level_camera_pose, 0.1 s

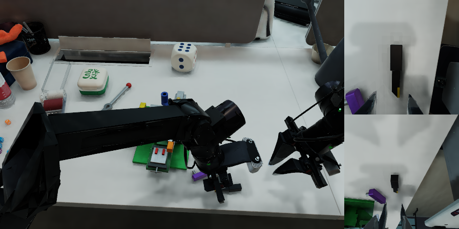R 231 514 315, -50 86 -4, 8 0 -100, 26. L 115 566 312, 36 93 2, 8 -1 -100, 32. Camera 616, 0 73 68, 100 0 0
R558628329450586496508500400026 L529641328536593502508499400032

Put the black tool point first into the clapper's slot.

L530645328539592500507497400032
